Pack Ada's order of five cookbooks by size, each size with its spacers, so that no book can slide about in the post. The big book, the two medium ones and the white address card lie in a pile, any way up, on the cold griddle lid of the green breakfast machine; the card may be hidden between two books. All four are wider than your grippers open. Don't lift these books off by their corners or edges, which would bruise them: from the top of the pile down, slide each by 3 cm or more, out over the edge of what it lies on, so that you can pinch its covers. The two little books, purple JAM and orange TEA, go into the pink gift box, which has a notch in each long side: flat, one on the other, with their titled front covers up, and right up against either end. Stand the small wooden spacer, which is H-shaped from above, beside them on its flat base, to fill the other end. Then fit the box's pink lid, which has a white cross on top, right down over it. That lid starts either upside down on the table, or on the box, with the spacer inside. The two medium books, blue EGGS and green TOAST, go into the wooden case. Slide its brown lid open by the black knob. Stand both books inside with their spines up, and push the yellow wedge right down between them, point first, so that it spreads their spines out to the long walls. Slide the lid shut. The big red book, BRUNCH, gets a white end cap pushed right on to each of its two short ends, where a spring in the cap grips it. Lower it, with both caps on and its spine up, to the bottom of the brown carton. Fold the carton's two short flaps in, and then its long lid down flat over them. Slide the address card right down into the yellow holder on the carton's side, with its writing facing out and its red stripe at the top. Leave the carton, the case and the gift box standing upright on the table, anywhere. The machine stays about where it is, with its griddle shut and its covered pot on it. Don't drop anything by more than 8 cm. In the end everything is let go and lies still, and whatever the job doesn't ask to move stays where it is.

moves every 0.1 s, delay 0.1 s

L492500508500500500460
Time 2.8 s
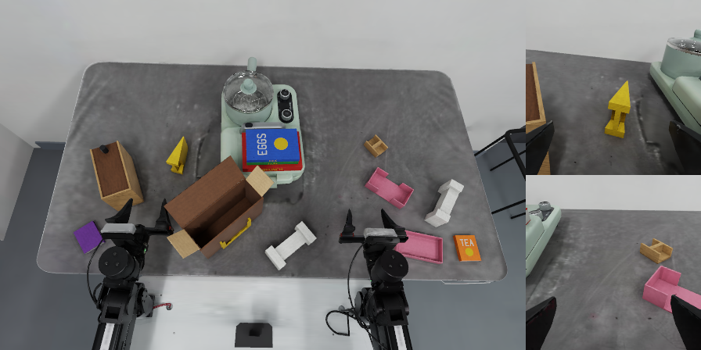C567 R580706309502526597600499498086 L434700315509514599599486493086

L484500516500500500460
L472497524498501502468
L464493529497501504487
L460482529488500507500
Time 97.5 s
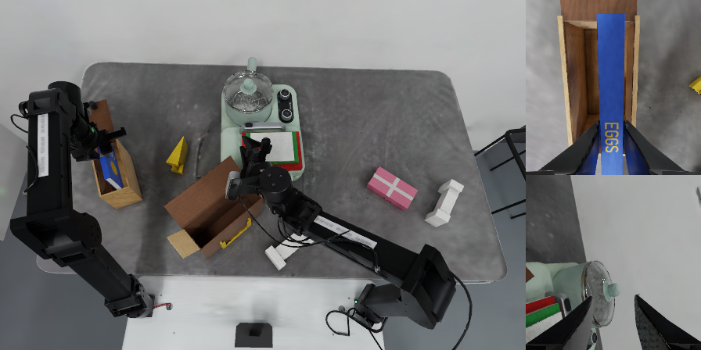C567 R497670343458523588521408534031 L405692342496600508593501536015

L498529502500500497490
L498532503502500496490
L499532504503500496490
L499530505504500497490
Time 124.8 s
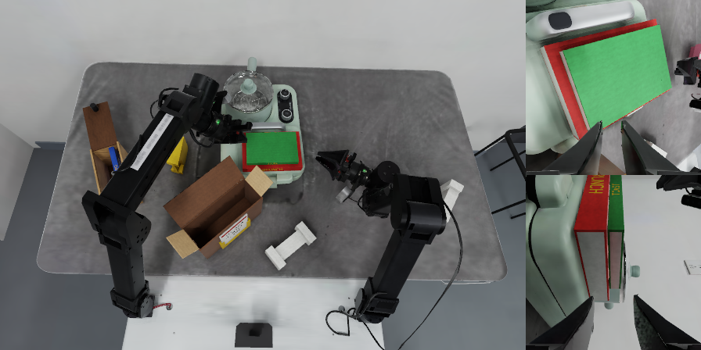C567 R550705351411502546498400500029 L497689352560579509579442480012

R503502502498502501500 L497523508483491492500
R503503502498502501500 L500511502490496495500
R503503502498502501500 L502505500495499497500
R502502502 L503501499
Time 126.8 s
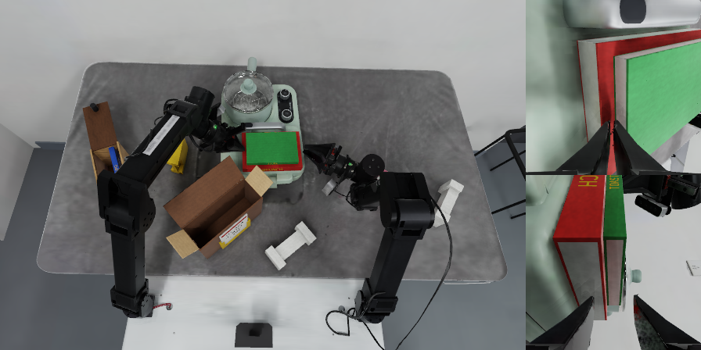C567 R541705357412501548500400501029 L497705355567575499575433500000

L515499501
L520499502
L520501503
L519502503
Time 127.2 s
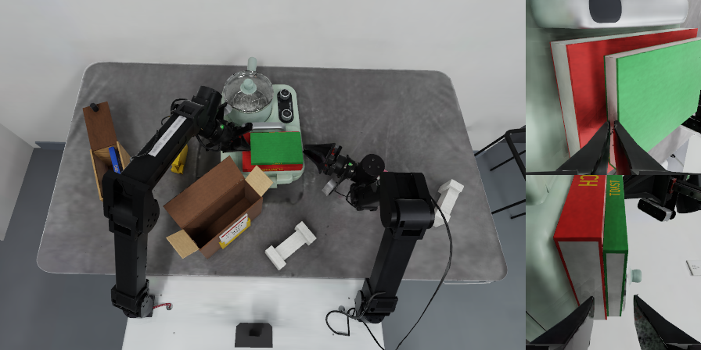C567 R541706357412501548499400501029 L502705354567574499574433499000

L520501503
L517501503
L514501503
L507501503
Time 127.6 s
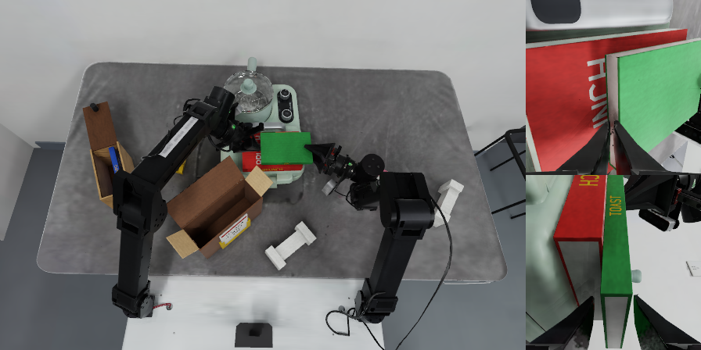C567 R541706357412501548499400501029 L509705355567574499574433499000

L503501502
L498493502
L496484502
L495479501
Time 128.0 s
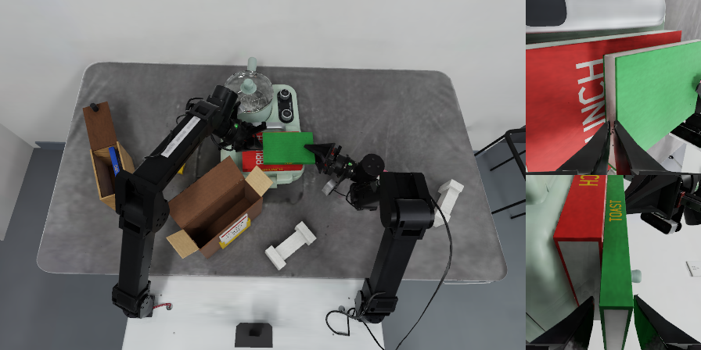C567 R541705357412501548499400501029 L510703355567574500574433499000

L495479499
L496488499
L497496499
L498501500
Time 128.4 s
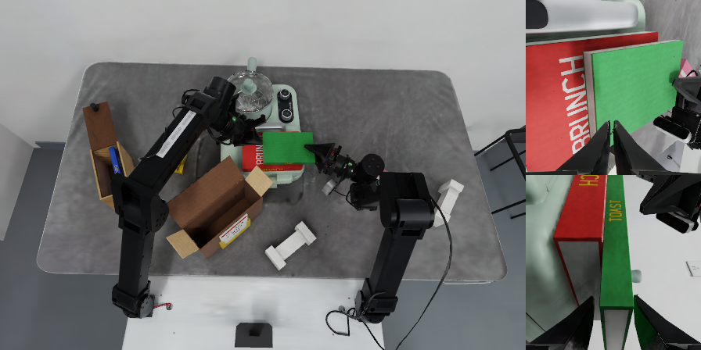C567 R541705357412501548499400501029 L509696355567574500574433499000

hold
L498500501
L498501501
hold
hold
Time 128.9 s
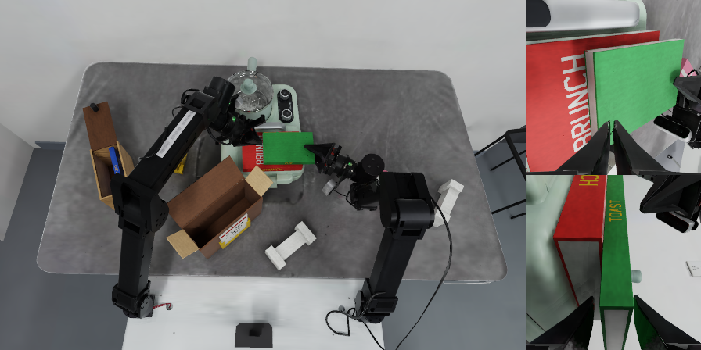C567 R541705357412501548499400501029 L509696355567574500574433499000

hold
R500500500500500501472
R500500500500500500472
R500499500500500500485
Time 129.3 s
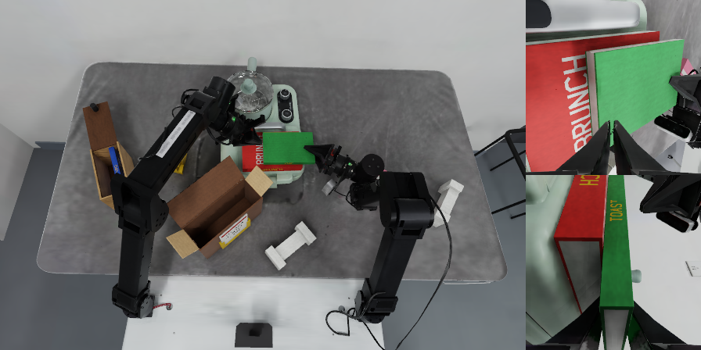C567 R541705357412501548499400500015 L509696355567575500575433499000

R500501500499500500486
R500500500499500500486
R500500500500500500486
hold
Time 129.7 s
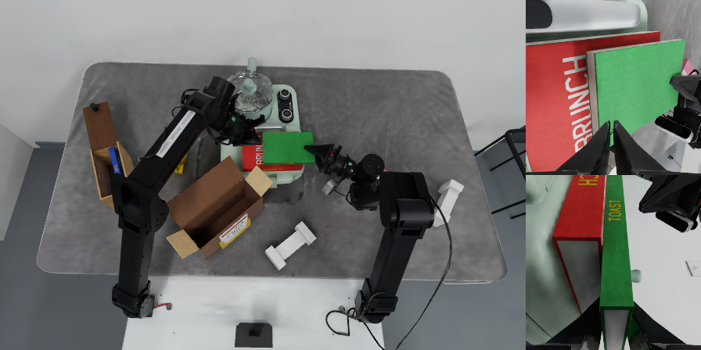C567 R541705357412501548499400501015 L509696355567575500575433499000

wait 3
L492492500500501500529
L484484499500501500529
L474472498502495501520
L468463496503489503500
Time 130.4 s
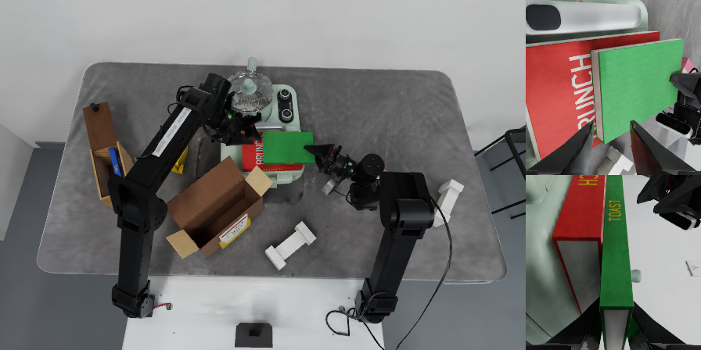C567 R541705357412501548499400501015 L506694355566575500575434498025

L470460496508480504500
L474467496510473505500
L478472499512468501500
L481472500513466497500
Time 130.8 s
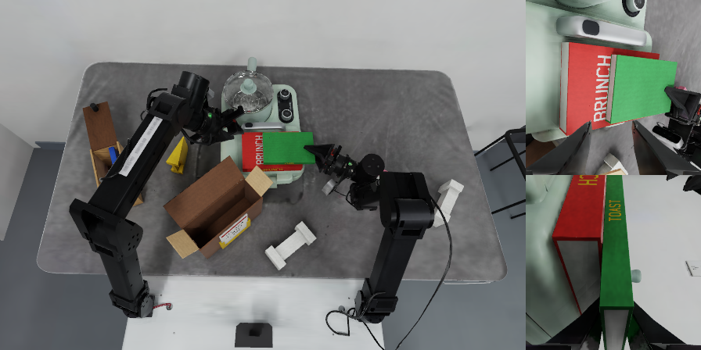C567 R541705357412501548499400501015 L493681353558578524578438513028

L480472499514466492500
L479472497515467490500
R500487500 L476473495515468486500
R500475500 L475473492515469483500
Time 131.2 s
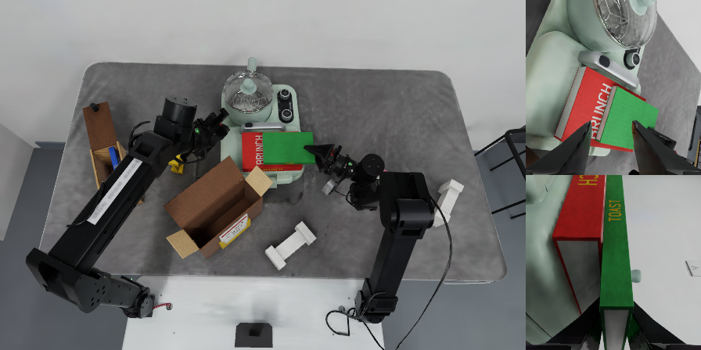C567 R541705357412501548499400501015 L484673350546567557563429532028

R494454500498502501490 L474474491515472481500
R488442500496504502490 L475475490514475481500
R474438500490509504490 L480479492511481484500
R464440500484513505490 L484483493509485487500
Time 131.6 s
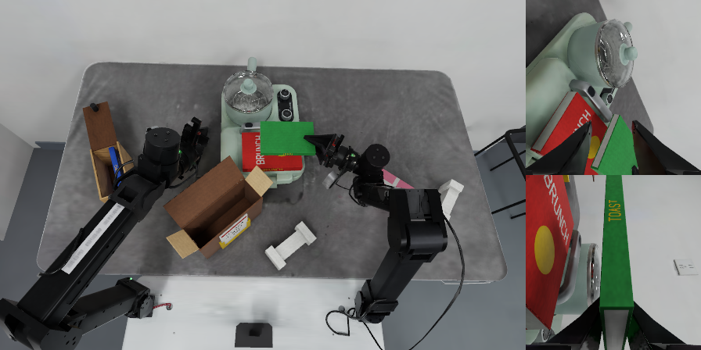C567 R537688357414501550501400504015 L474667346535549580535414537028

R454446498481518506490 L492488496506492492500
R451452496480523506490 L497491499504496496500
R446467496480527506490 L500493500503499497500
R443476498482530506490 L500495500
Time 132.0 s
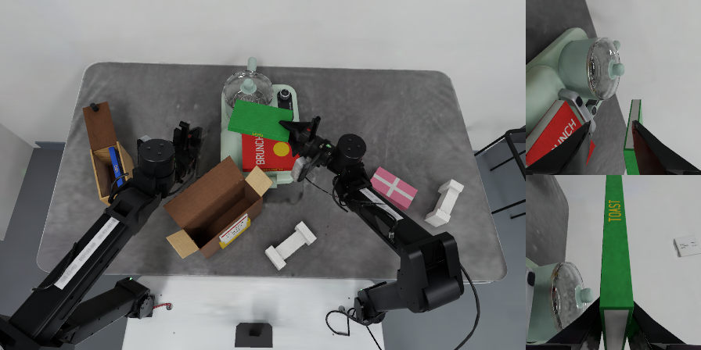C567 R517669355426509567510403524015 L471665345531542585525410535028

R445495501487527504490 L500494500
R449508503490523502490 L500494500
R463514505494517501490 L500495500
R473509503497511502490 L500497500
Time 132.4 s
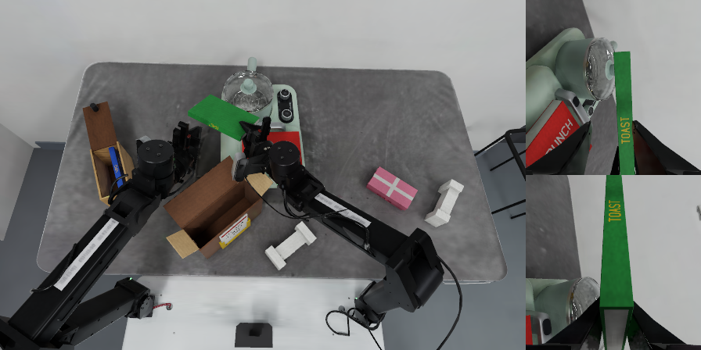C567 R494671355448522583518408536015 L471664345531540586523409534028

R489496504500507504490
R497488504502504504490
R501484504503502504490
R500485503503501505490
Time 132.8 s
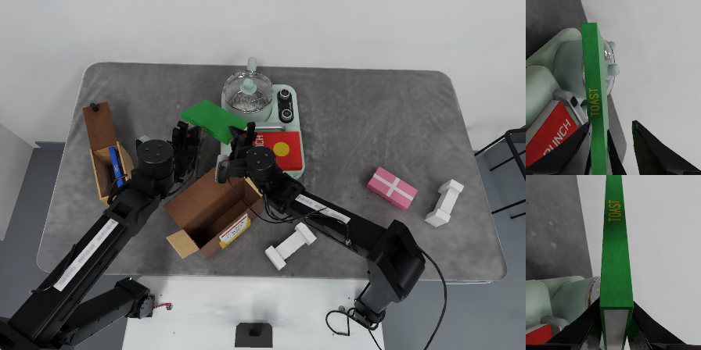C567 R489675355455526585519409537015 L471663345531540586523409534028

R499486502502500504490
R499485502503500504490
R500488502502500504490
R500492501501500503490
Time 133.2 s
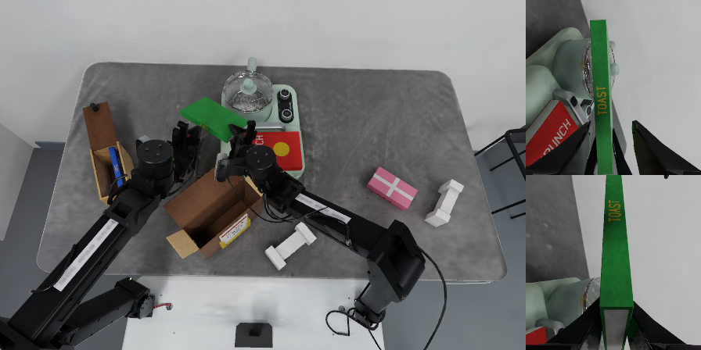C567 R489674356455524586521409536015 L471663345531540586523409534028

R500495500
R499496500
R499497500
hold
